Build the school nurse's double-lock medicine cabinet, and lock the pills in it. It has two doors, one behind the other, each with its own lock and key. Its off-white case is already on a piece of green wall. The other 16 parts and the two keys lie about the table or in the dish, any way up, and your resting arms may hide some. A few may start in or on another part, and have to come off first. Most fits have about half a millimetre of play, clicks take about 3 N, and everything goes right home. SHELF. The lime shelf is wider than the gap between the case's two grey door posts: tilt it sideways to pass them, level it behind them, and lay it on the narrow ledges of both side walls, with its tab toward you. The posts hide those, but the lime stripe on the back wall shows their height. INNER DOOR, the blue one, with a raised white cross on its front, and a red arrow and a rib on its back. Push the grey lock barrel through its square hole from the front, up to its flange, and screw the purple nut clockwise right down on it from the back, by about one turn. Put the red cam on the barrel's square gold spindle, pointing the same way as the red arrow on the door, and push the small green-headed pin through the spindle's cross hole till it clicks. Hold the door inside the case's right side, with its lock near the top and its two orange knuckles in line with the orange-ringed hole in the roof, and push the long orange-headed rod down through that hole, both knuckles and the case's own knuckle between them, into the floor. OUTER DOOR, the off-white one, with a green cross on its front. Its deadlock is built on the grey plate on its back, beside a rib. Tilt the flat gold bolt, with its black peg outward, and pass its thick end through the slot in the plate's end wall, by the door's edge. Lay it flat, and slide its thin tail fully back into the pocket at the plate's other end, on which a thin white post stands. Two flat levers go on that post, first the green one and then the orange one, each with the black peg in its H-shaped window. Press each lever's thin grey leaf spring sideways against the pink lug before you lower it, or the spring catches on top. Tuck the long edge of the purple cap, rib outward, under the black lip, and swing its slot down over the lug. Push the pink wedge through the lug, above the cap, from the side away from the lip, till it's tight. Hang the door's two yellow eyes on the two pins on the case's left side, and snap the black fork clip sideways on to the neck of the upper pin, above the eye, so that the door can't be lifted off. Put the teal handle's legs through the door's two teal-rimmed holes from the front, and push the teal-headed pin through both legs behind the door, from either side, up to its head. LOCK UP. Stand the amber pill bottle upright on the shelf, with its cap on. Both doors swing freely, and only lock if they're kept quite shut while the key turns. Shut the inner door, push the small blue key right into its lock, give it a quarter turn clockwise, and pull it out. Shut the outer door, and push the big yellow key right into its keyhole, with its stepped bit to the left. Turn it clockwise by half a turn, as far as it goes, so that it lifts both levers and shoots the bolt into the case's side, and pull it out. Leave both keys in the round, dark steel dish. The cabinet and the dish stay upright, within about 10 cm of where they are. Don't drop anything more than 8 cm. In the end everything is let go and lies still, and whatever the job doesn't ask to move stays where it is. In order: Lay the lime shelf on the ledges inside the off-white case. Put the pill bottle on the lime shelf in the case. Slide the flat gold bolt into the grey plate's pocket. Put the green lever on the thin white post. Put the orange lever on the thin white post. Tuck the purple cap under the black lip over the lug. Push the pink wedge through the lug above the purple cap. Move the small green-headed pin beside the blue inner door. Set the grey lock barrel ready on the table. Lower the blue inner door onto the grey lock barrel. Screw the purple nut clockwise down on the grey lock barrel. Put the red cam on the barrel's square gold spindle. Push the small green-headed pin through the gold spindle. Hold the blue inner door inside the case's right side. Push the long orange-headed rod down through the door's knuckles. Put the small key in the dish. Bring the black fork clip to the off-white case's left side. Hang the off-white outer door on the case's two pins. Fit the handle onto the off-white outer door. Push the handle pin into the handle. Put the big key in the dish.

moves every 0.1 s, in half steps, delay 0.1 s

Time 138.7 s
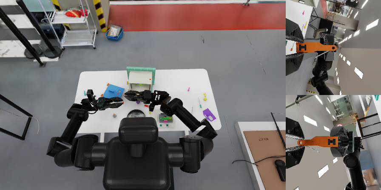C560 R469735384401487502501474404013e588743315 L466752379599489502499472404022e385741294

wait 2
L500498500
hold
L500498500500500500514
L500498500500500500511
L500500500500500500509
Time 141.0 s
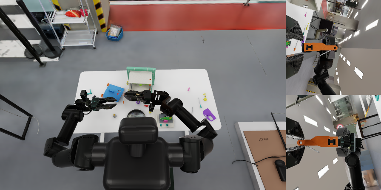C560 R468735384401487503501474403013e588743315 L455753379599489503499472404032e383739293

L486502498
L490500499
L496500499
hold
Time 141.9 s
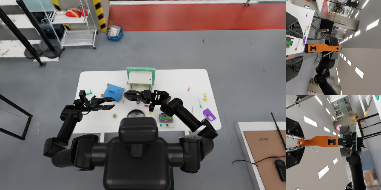C560 R468731383401487503501473404013e589742315 L453754378600490502499473404050e382738293

R499450494 L520508497503500504529
R499452494 L520510495501502504518
R499440492 L522514499503502506509
R499422490 L528516498
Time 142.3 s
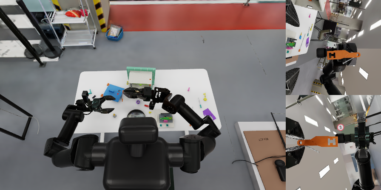C560 R468720382401487503501473404013e591739317 L457757378600494502500474403086e383739293

R499452492 L520508497502500502500
R499452494 L520508497503500504500
R499440492 L522514497503502506500
R501422490 L526516496503502506500
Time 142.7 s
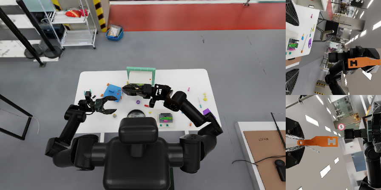C560 R468708380401487503501473404013e593735320 L461759378600497501501476403088e384740293

R501452494 L518508498
R499452494 L520508497501502504500
R499440492 L524514497501502506500
R501422490 L528514496503502506500
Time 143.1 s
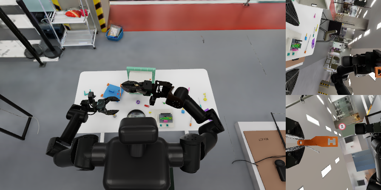C560 R468697379401487503501473404013e594731324 L464762377600501501501477403088e385740293

R501452494 L518508498
R505460493503500495490e498482516 L524512499503500506500
R509458491503498492490e503470522 L534520497505500507500
R523488491508496483490 L539520492503502508500
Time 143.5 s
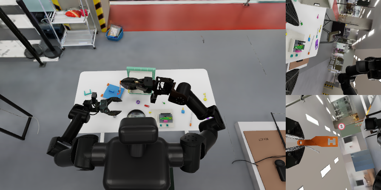C560 R469687377401489502501473404013e595727327 L469765377600505501502479402088e385741294

R534542495508496473490 L538520495503502508500
R528546500505496479490 L528512498503502506500
R524546501503496479490 L526512496503502504500
R531560502505496475490 L526516498503502506500
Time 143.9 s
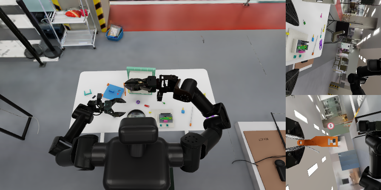C560 R475692375400504498501478403013e599720328 L475769376599510500502481402088e387742294

R531556502505496477490 L528514496503502506500
R531560502505496475490 L528514496503502506500
R532564500504496473490 L530516496503502506500
R531556502505496477490 L530514496503500506500
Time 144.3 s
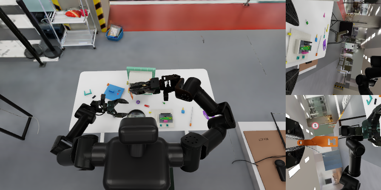C560 R481704375402522495501481402013e603715327 L479773376599515499502483402088e388744295

R530558498505496477490 L528514496503500506500
R534564497504496473490 L530516496503502508500
R530558496505494475490 L528516496503502506500
R530556498507494477490 L528512498503502506500
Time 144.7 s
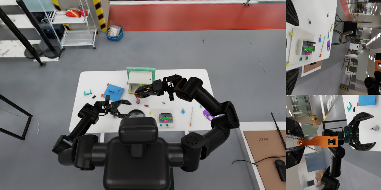C560 R488717374408539493501484401013e606711326 L485776375598519499502485401088e390745296

R532562496507494475490 L530516496503502506500
R530558496505496475490 L530512496503502506500
R530558496505496475490 L528514496503500506500
R534562495504494473490 L530514498503500506500
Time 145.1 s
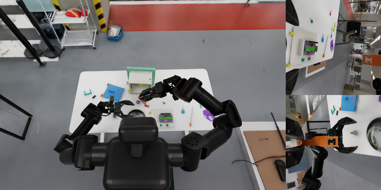C560 R494729374417554491502488401013e607708326 L490780375597524499502487401088e392746297

R530558496505494477490 L528514496503502506500
R530556496505494477490 L528514496503502506500
R534562495504494473490 L528516498503502506500
R530558496505496475490 L530514496503502506500
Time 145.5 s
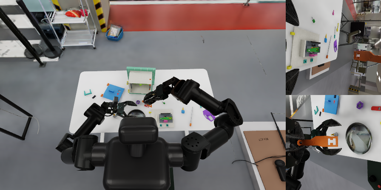C560 R501741373428569490504491401013e607706327 L495783374596528499502489401088e394747298

R529558494505494477490 L528514498503500506500
R533562493505494475490 L530514496503502506500
R532558496505496475490 L528514496503502506500
R529558494505494475490 L528514498503500506500
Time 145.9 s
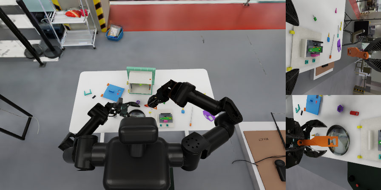C560 R508754373442581491506493400013e607704328 L500787374595533499502491400088e396748300

R531562494505492475490 L530516496503502508500
R529558494505494477490 L527514494503502506500
R529558494505494475490 L528512498503502506500
R531560494504494473490 L530516496503502508500
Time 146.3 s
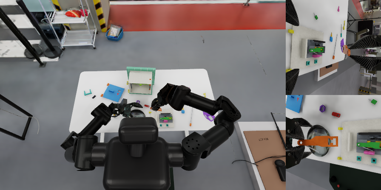C560 R515766373457590492509496400014e606703329 L505790373593537499502493400088e399749301

R529556494503494477490 L528512498503500506500
R529558494505494477490 L528514496503500506500
R534562495504494473490 L530516496503502506500
R529556492505494475490 L530512496503502506500
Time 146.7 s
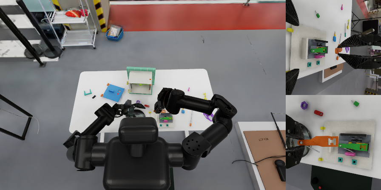C560 R522778372474596494512497401014e603703333 L510794373591542500502495400088e401751303

R532558496505494475490 L526516498503500506500
R532560496505494475490 L526514498503502506500
R530554498503494477490e474484528 L526514496503502506500
R518532499502496486490e481476523 L516508500
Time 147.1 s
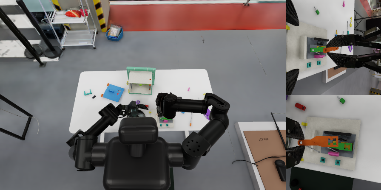C560 R528790370492600496516498401014e598703337 L515797372589545500501497400088e405752304

R519524503504498487490 L514506498500500502500
R519528503504498487490 L512508500501500504500
R516528500503498490490 L514506498
R514522502503498492490e484488514 L512506500502500502500
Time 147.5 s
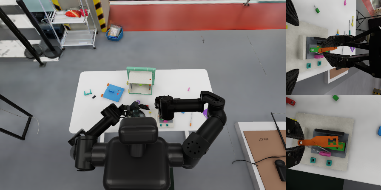C560 R531795370501600498518498402014e595701341 L517799372588547500501497400088e406752305

R510518503501498492490e484484516 L510506501
R509512507501498492490 L508504499500500502500
R508512503503500494490 L508502501
R510512503503500494490 L508502501502500502500
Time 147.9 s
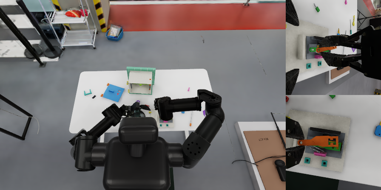C560 R533799370506600499519498402014e592700343 L519800372588548500501497400088e407753306

R508514499 L508502501
R506512501501498496490 L506502499
R503506504e491490507 L506500499
Re493488507
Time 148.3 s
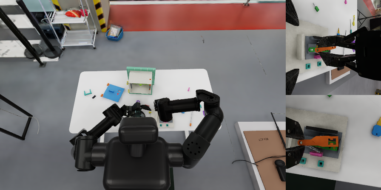C560 R535801370509600499519498402014e591700344 L520800372587549500501498400088e408753306

R501498508
hold
hold
hold
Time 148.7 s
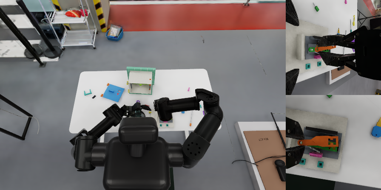C560 R535801370509600500519498402014e590699344 L520800371587549500501498400088e408753306

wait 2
L514518502500502502500
L524532501
L526532498
L520528499
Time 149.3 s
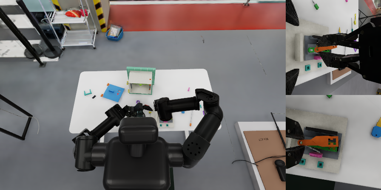C560 R535801370509600500519498402014e590699344 L523804372587550500501499400088e411754307

L514520500
L510516501
L508514501
L510512501
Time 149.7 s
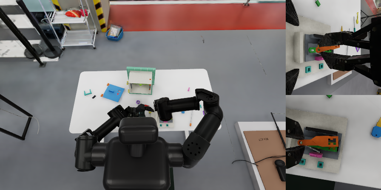C560 R535801370509600500519498402014e590699344 L526808372587550500501498400088e415755308

L510514499
L508512501
L508512501
L506508501
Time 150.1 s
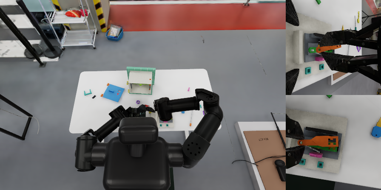C560 R535801370509600500519498402014e590699344 L528810372587550500501498400088e417755308

L502504500500500502460
L498502500500500502460
L500498500502500500460
L500500500500500500460
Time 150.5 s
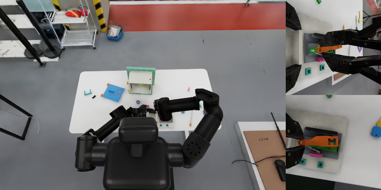C560 R535801370509600500519498402014e590699344 L529811372586550500501499400070e417755309

L500500500500500500460
L500500500500500500460
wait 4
R500508498
R500516498502502502490
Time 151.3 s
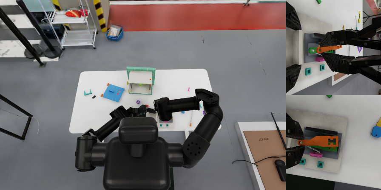C560 R535801371509600500519499402014e590699344 L529811372586550500501499400070e417755309

R500518498
R504516497502502502490
R502510502
R501510496
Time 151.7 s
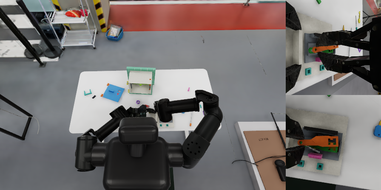C560 R535804371508600502518500402014e590702344 L529811372586550500501499400070e417755309

R500512498
R500512500
R500506500e497494505
Re499492504
